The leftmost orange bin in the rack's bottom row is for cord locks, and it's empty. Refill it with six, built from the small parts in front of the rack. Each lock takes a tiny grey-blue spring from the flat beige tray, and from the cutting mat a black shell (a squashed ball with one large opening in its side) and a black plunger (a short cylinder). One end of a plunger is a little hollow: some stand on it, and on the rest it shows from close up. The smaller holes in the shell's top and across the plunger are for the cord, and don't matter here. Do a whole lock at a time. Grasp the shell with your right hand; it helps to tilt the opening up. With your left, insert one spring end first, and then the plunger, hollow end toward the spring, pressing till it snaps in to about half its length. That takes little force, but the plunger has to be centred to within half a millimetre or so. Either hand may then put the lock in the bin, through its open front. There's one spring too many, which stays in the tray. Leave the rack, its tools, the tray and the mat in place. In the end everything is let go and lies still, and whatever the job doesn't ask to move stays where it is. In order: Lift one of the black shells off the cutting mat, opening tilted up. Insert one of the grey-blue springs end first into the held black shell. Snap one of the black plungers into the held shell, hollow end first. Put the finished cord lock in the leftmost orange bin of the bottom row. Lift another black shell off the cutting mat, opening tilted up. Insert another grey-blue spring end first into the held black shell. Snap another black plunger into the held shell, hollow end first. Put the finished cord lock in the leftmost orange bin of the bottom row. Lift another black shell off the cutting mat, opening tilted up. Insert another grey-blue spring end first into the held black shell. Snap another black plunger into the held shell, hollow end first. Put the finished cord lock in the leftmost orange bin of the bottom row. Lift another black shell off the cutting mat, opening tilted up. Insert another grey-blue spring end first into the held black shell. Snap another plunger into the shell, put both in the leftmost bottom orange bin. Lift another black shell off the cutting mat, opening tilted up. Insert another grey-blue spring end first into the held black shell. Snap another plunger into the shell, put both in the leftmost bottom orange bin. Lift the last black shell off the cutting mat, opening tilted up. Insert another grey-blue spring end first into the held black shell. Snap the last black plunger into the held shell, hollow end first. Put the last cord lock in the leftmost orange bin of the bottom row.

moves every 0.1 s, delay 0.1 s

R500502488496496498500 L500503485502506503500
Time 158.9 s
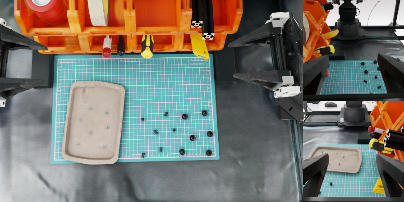C579 R543630296401512497497501600057 L456627292600501499499497400057

R501504475491492495500 L501506470503511506500
R501503472490490495500 L501504465504513505500
R500503467488490493500 L503508469506511508500
R499502465486489491500 L505515474508510513500
R498504466485491488500 L507523483509506517493
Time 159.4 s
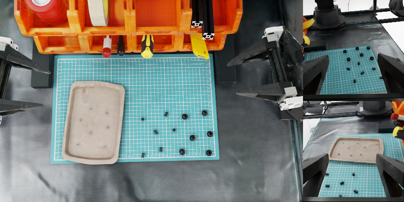C579 R543634287403520484487514598057 L456633281598513485485501401057

R497506470484494486500 L508526492510503518493
R495508479485498484500 L508528500511501518491
R495510485486501484500 L508527503512500518494
R494511489487504484500 L508527504511500518493
R494510490487505484500 L508525504511501518495
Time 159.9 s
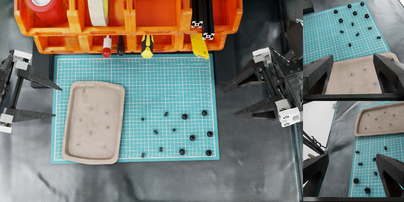C579 R542641277411538473491541591057 L458648278588545484477509403045

R493510490489505484500 L508525503511502518494
R493511490490506484500 L508525503510502519500
R493512490491506484500 L508524503509503519494
R493511490491506484500 L508523503508503519495
R493511490491508484500 L508524504507503519493
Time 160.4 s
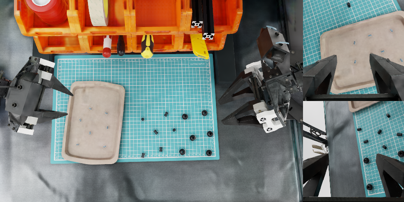C579 R540649274422557474515557581057 L460663280568573490470516406036

R493511489491509484500 L509523505506502519495
R493511488492509484500 L509523505506502520494
R493512488493509484500 L509523505506503520500
R493512487494510484500 L508523505505503520494
R494512487495510484500 L508523505504503519495
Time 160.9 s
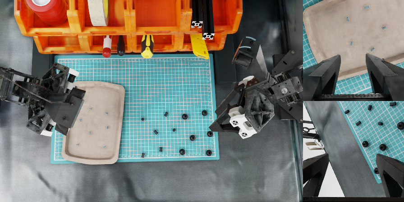C579 R538657270437574477545559567057 L461676281539592496459513410027

R494512486496511485500 L509523505504504519493
R493513487496512485500 L509524506503504519495
R493513486497512485500 L509524505503504520494
R493513487498513486500 L510524505502504520500
R493513486499513486500 L508512504501503512500
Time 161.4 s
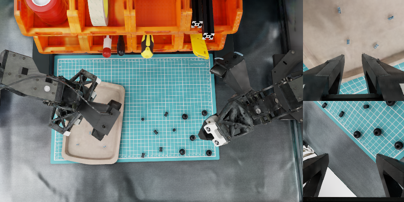C579 R537666266454587483572547550057 L463690282505600500450502413018

R493512486499514487500 L507500503500501504500
R493513488500515487500 L505494502
R493512490501516488500 L505493502
R493511495502516489500 L505492502
R493510498503517490500 L505491502
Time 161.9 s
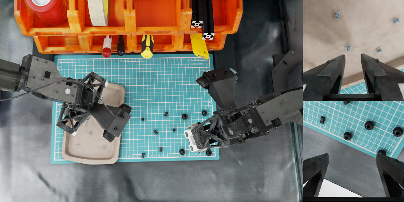C579 R535675262473596492592528528057 L464694282496600501449499414017

R493509503503518492493 L504493502
R494509507503518492493 L504493501
R494508511504519493491 L503494500
R492507514504520493495 L502496500
R492508517505520493493
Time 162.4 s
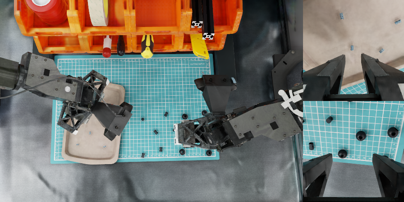C579 R533682264487599503599513500047 L465692283498600500449499414017

R492508517505520494495
R493507517505520494493
R493507516505520494495
R493506516506519495493
R493504514505516496495
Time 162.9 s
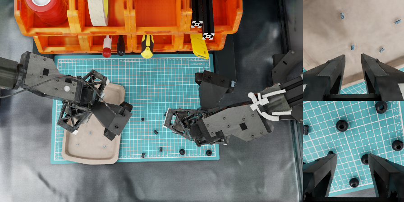C579 R531688271502599512595502469037 L465692283498600500449499414017

R494502511504513497500
R496498508503508499500
R496496506503507499495
R496497506503507499495
R495498507503508499500
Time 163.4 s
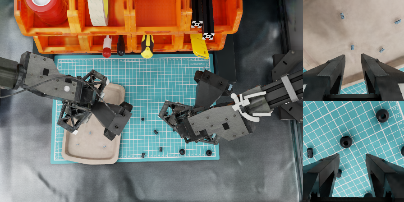C579 R530692274510598517589499454030 L465692283498600500449499414017

R495498508503509499500
R496498508503509499500
R497496506502506500500
R497493504501503501500
R497493502
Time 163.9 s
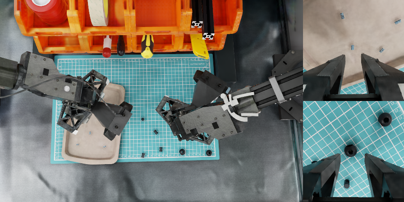C579 R529694276514597519583499444029 L465692283498600500449499414017

R497492501
R497492502
R497492502
R498493502
R498494501
R498495500
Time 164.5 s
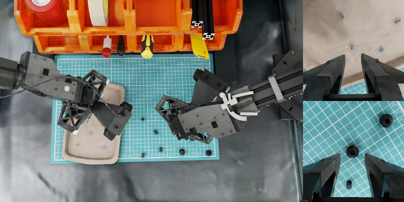C579 R529694277515597520583499444029 L465692283498600500449499414016

R498495499
R499496499
R499498499
hold
hold
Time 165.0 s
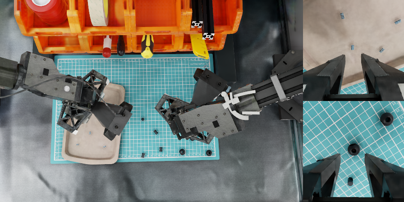C579 R529692277514597519583500444029 L465692283498600500449499414016

hold
R501503500500494500500 L502506499
R501505500500489500500 L503510498
R502506501500489500500 L503512498
R505509501500487499500 L501513499
R506510500500486499500 L501513499
R506509499501488499500 L500511499
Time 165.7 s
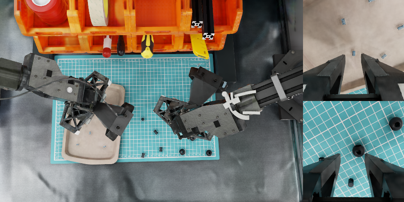C579 R528694278510597520589501455029 L466694283499600500449500414016

R506510498501492499500 L499508499
R506510498501495498500 L498506499
R507512499500497498500 L499505499
R507512499500497498500 L498505499
R507511499501498497500 L498503499
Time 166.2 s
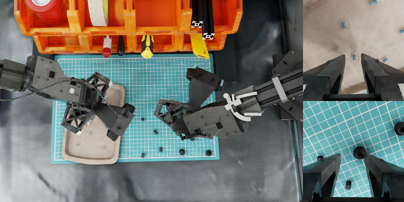C579 R527695278507598521592502462029 L466696283499600500449499414016

R507509500501498497500 L499502499
R508509500501498496500
R508509500501498497500
R508509500501499497500
R506507499501499497500
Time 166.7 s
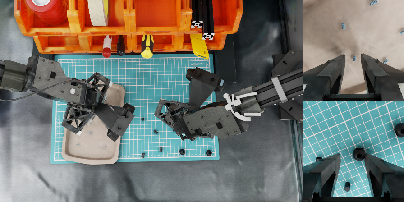C579 R528696278507597521593502462029 L466697283498600500449499414016

R503505499
R502503500
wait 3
L500502499
L500504498
L500505498
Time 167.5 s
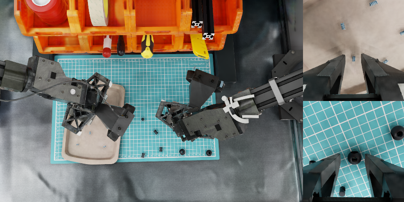C579 R529698278509597522593500463029 L466697283498600500449499414016

L500505499
L499504500
L499503501
L498503501
L498502500
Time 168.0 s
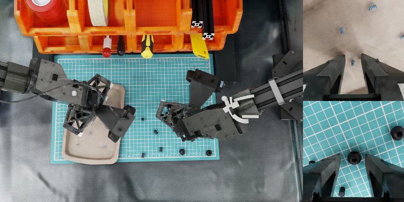C579 R529698278509597522593500463029 L467698282498600500449499414016

L498501500
L498501500
L498502501
L498501500
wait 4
L499502501
L499503500
L499503500
L499503500
L500503500
L499503500
L499503500
L499503500
L499503500
L499503500
L499503500
L499503500
L499503500
L499503500
L499503500
L499503500
L499500500
L499496500
L499496500
L499497500
L499497501
L497497502
L497498502
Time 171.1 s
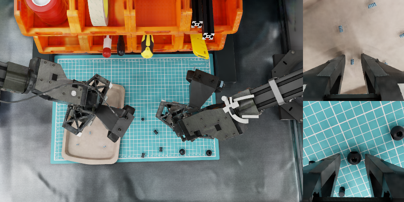C579 R529698278509597522593500463029 L466698282498600500449499414016

L500497501
L501497501
L501497501
L501499501
L501501501
L501503501
L502504501
R500500499500500500479 L502503501500501499483
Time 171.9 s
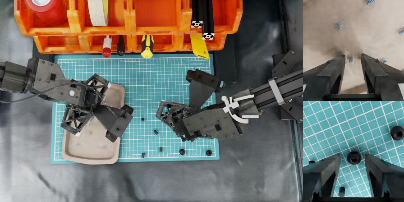C579 R529698278509597522593500463029 L465698282498600500449499414016

R500500500500500500479 L501503501500500499483
R501500500500500500490 L500503500499500500494
R500500500500500500494 L500503499
R500500500500500500494 L500504499
R500500500500500500494 L500503499
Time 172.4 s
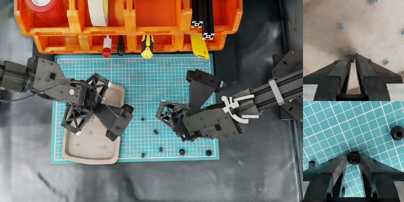C579 R529698278509597522593500463014 L465698283499600500449500414002

L500500499
L500497499
R500487500 L500486499499499493498
R500475500 L501476499498498485498
R498476499497481497490 L509471498497497479498
R496483498495462494490 L513474497497496477498
R496491498494452491490 L515479497496496477498
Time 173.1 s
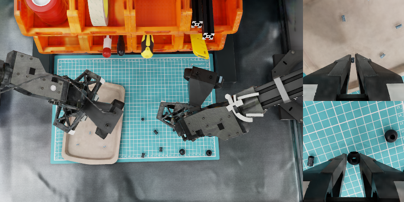C579 R530694278511597523596496471014 L465693283511599499451504413002

R496493499494451491490 L517480496496496477498
R496493498494454492490 L517481496496496478498
R496493499495461493490 L516483496496497481498
R496493499496468495490 L514485496496498484498
R494493497495481501490 L512488497497498487498
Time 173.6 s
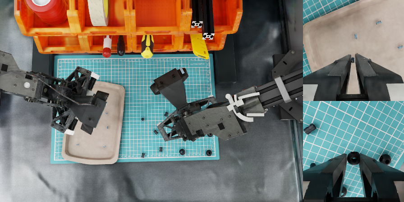C579 R530693278511597523584479549014 L471686282543590495460514409002

R493492496494491505490 L511488497497498488498
R493492496493495508490 L511489497497498489498
R495492497493496508490 L510489497497499490498
R495493498493497508490 L510489497498499490498
R496494501496499505490 L508491498499499493498
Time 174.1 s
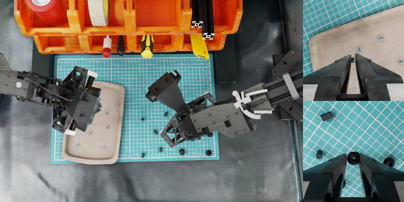C579 R529692276503599516576487564014 L474683281556583493465516407002

R497495503498501503490 L506493499499500495498
R498495503 L505495498
R498495503 L504496499
R498495504 L504496500
R498496503 L504496500
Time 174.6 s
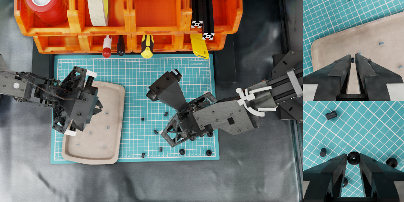C579 R528692276500599514576491565014 L475682281559581493467516407002

R499498501 L503496499
L503497500
L502498500
hold
hold
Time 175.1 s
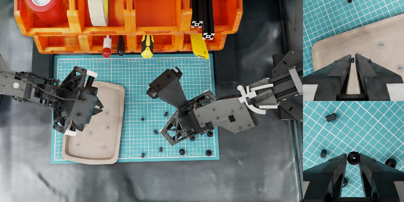C579 R528691276499599514576492564014 L475681281560580492466516407002

hold
hold
hold
hold
L502498500
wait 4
R497497497495495506490 L505494499498499493498
R493495494491491512490 L510489498496497486498
R491494493489490516490 L513485497494497481498
R490495493489491517490 L512486497494496481498
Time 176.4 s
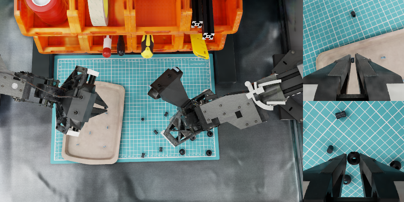C579 R526690274490599507571503570014 L479678280569572490470517406002

R489495492490490518490 L512484498493495481498
R489494492491490518490 L512484498491494481498
R489494492493490519490 L511486495491497481498
R489494493494491519490 L511489494492498482498
R488494495496492521490 L511489494492499482498
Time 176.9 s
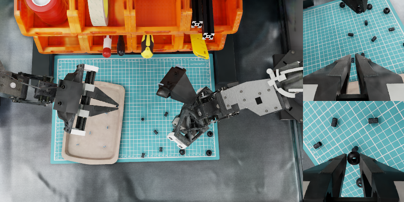C579 R521687271463592489553530579014 L487668279589545489482513403002

R488493497497493522490 L511489494492499482498
R488493500498494522490 L512490494492499482498
R486492503499496522490 L513490494491499482498
R485492505501498523490 L519497493490500482498
R486492506502497523490 L525501494490500482498
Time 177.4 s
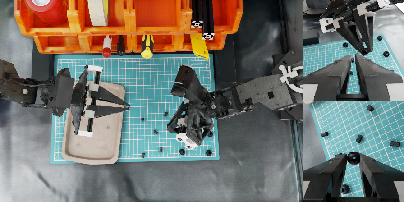C579 R516683270436575481530547583014 L494661278598515488487505401002

R486493506503498522490 L517504495494500489498
R487495506505498522490 L507503496498501495498
R488498506508499521490 L500504497
R489499505510500520490 L499503497
R489500504511501519490 L499503498
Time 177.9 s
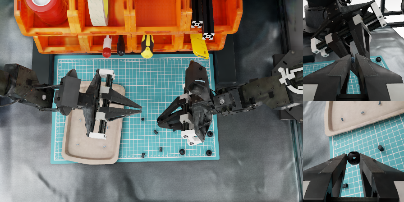C579 R509677273414548484510547588014 L500661277599501488488501401002

R491500503511502518490 L499503499
R491499503512503518490 L499503498
R491500503513504518490 L499502498
R492500503513505517490 L499502499
R491499504513505517490 L499501499
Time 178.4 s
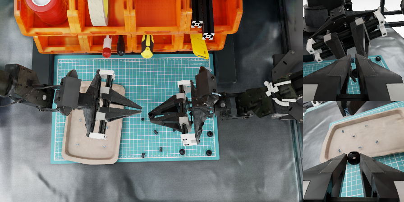C579 R504674275403524493501534594014 L500661277599501487487500401002

R489497503513506518490
R489497502513507517490
R494500500509505511490
R495501500507504510490
R494501501508505510490
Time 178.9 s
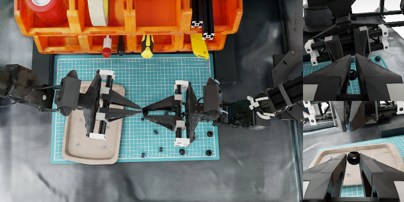C579 R500671277400499505504515599014 L500661276599501487487500401002

R494501501509505510490
R495500500509506511490
R495500499509507513490
R496500499508506511490
R498503498505503506490
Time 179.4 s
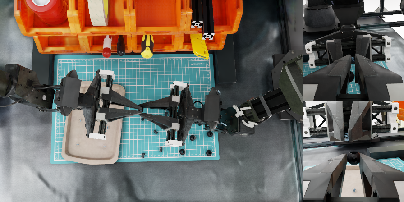C579 R498668278403480513512504599014 L500661276599501487487500401002

R500505498502501502490
R500506498
R500506498
R501506498
R501505498
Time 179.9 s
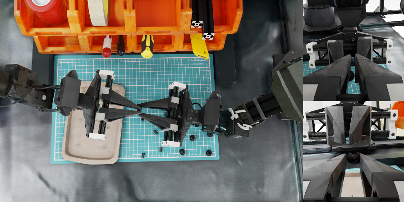C579 R497668279404476514514502599014 L500662276599501487487500401002

R501504498
R500502498
hold
hold
hold
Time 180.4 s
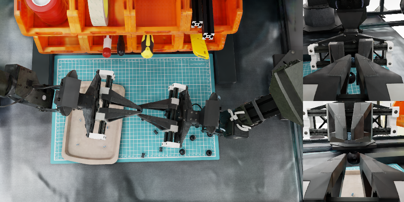C579 R497669278404476514514502599014 L500662276599501487487500401002

hold
L499502501
L498505503
L498506503
L499509503
L499510505
L499509505
L500506505
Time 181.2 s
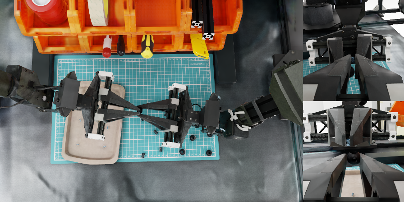C579 R497669278404476514514501599014 L499664276599501486486501401002

L501504504
L501503504
L501502504
L501501504
L501501504
L501501504
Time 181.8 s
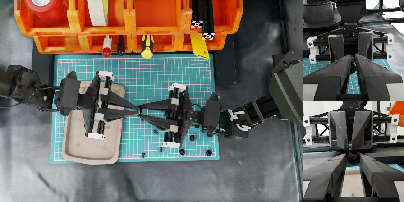C579 R497669278404476514514501599014 L499665276599501486486501401002

L500501501
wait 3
L501501501
L501504501
L501503501
hold
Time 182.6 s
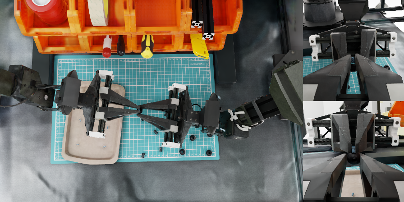C579 R497669278404476514514501599014 L499666277599501487487500401002

hold
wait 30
L501500500500500500514
L500500500500500500508
hold
hold
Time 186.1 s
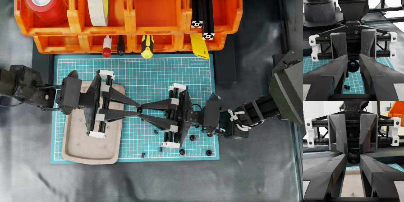C579 R497669278404476514514501599014 L499666277599501487487500401011

hold
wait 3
L489497501500500502500
L477492503500499505500
R500489500 L483505501501500512500
R500476500 L494519498502500518500
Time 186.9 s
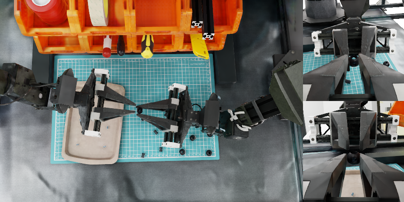C579 R497669278404476514514501599014 L496666278599506488488500401010

R500476500 L502532496503501522500
R501485501 L506532494503501522500
R502493501 L508528494503501520505
R502495501 L507525493503501517505
R502495501 L506522493503501514500
